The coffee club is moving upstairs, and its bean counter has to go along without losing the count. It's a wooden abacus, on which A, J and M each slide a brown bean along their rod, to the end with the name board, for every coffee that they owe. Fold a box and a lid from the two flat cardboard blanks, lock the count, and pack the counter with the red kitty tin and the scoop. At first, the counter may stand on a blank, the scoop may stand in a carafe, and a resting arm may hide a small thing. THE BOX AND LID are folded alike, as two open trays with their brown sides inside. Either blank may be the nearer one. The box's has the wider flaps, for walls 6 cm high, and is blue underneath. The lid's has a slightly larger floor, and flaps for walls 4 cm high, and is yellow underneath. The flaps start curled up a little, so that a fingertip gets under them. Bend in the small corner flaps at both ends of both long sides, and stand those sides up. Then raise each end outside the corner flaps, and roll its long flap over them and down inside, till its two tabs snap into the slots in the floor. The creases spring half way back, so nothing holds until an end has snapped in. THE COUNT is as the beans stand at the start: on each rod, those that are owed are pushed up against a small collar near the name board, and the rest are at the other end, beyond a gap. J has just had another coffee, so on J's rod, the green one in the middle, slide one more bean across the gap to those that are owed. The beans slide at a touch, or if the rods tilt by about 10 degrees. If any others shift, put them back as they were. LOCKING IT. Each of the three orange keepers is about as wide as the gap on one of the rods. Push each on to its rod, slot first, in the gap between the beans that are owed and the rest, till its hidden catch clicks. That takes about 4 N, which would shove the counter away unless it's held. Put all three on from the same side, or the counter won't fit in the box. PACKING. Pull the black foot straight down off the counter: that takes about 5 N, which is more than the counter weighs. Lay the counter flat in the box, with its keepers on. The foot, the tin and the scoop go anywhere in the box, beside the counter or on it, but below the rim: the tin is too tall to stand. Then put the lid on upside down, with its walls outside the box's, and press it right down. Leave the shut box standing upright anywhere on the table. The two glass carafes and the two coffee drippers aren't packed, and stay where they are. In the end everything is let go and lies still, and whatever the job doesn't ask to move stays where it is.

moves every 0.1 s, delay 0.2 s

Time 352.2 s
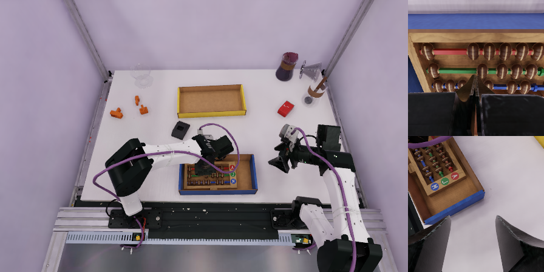C560 R559700347422548540548504588058 L497736341496596529600504501000

L503501503
L502501503
L502501504
L502501504
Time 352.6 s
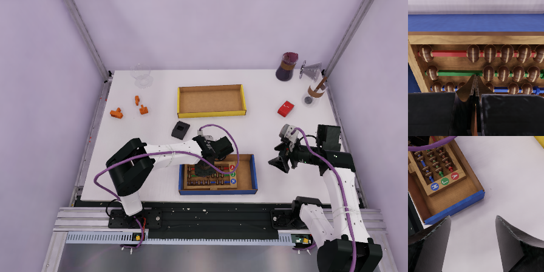C560 R559700347422548540548504588058 L497737341496596529600504501000

L502501503
L503501503
L503501503
L502501503
L502501504
L502501504
L502501503
L503501503
L503501503
L502501503
L502501504
L502501504
L502501503
L503501503
L503501503
L502501503
L502501504
L502501504
L502501503
L503501503
L505501504
L507500506
L510500507
L512500507
L511500506
L511500507
L509490507502499497500
L508481507502499497500
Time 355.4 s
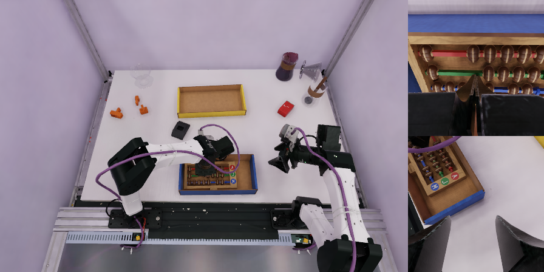C560 R559700347422548540548504588058 L497737341494596528600506501000

L507472507502499497500
L504465506
L499452505501500498514
L495439504501500498505
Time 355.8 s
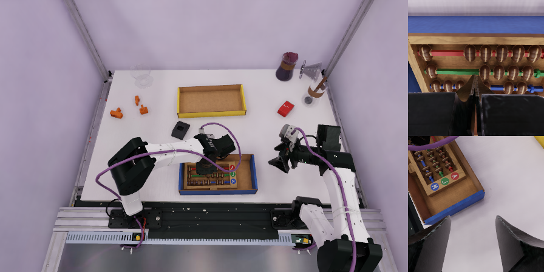C560 R559700347422548540548504588058 L498734342495596528600505501000

L485443514501498498511
L474454523502497498500
L465471528501496500507
L462481531500497501512
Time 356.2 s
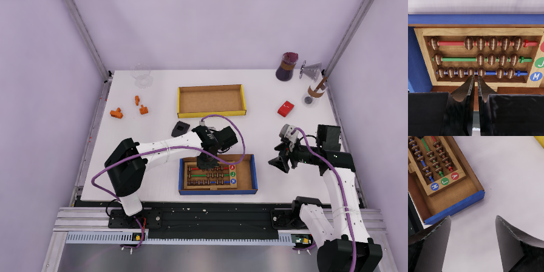C560 R559700347422548540548504588058 L499723344497595529600503502008

L465483532501499500511
L467483533501500498508
L478483524502501497500
L479482524502501496511
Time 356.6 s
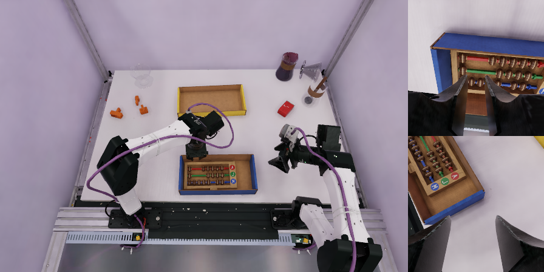C560 R559700347422548540548504588058 L486720355491595528599506511022

L480482526502501496511
L476482532503500495509
L472481539504499495506
L474483540504500495505
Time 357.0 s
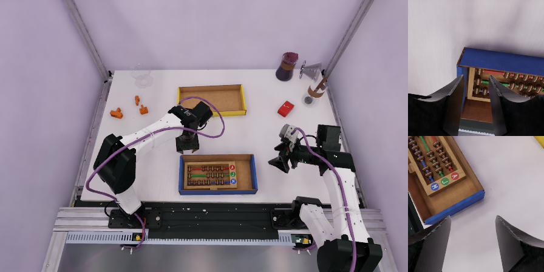C560 R559700347422548540548504588058 L477719362488595527599508514033

L477484540504501494500
L477488541504501495500
L476492542503501495500
L476494542503501496500
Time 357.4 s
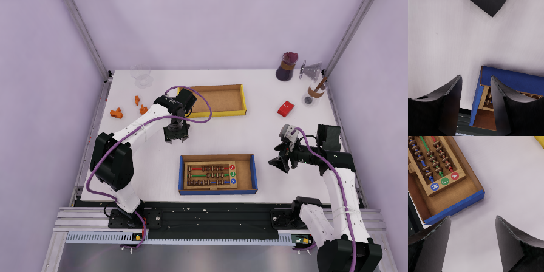C560 R559700347422548540548504588058 L468717371487595528598507519038

L476494543503500495500
L476493543504500495500
L475493544504500495500
L474494544505500496500
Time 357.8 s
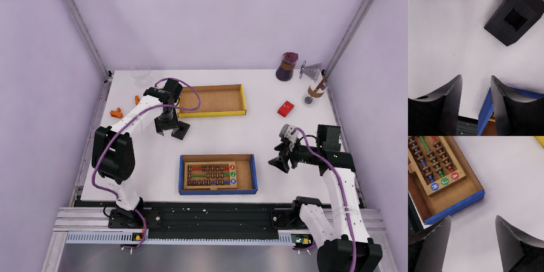C560 R559700347422548540548504588058 L457718383486595527597507524038

L474494544505500496500
L473494544505500496500
L473493544505500496500
L472493545505500496500
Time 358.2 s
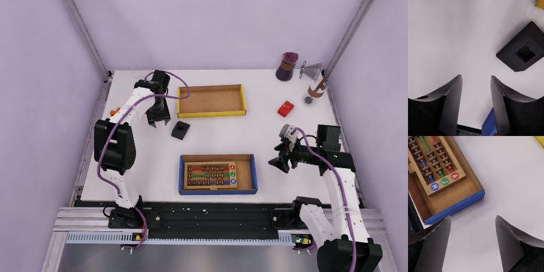C560 R559700347422548540548504588058 L447720394485595527596507529038

L472494543505500497500
L471496541504500497500
L471499539503500497500
L472500536503500497500
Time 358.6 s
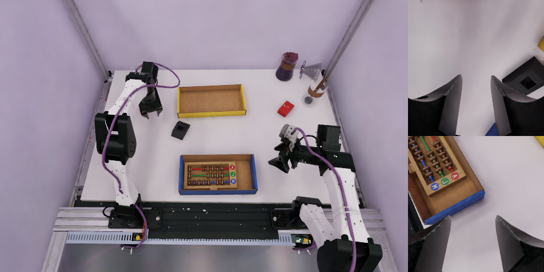C560 R559700347422548540548504588058 L438721406484594529594506533038

L480498526502501497500
L484498520502501497500
L488496518502502497500
L488496519503502496500
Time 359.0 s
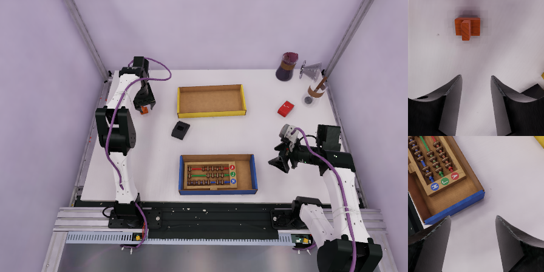C560 R559700347422548540548504588058 L430724415483594529593506536038

L487497518503501497500
L488498514502501497500
L491496513503501497500
L493494513503502497500
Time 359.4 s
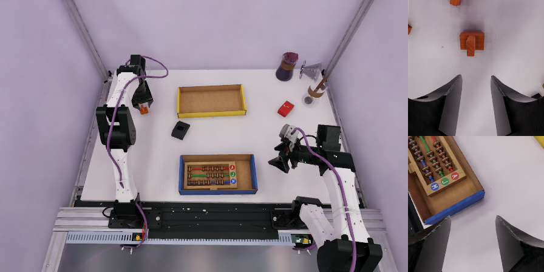C560 R559700347422548540548504588058 L426726419483594529593505537038

L493493512503502497500
L492493513503501497500
L492494512503501497500
L494494509503501497500
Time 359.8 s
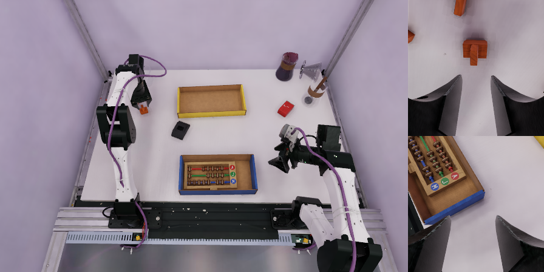C560 R559700347422548540548504588058 L425727421483594529592505538038

L496493506502502497500
L498492506503502497500
L498491506503502497500
L498491506503502497500
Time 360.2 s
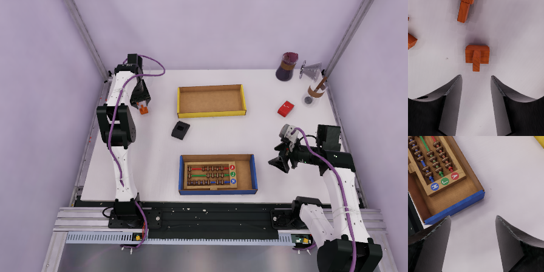C560 R559700347422548540548504588058 L424727422482594529592505538038

L498491506503502497500
L498491506503502497500
L498491506503502497500
L498491506503502497500
L498492505503502497500
L499495503502502498500
L501498501
L502498501
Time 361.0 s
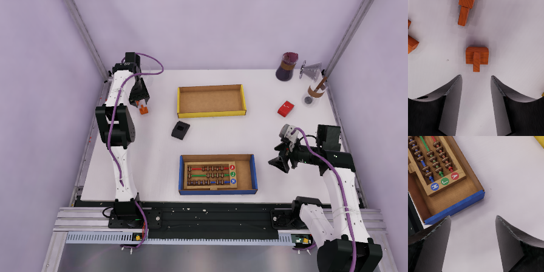C560 R559700347422548540548504588058 L423726423485594531593503538038

L502498501
L501498501
L501498501
L501498501
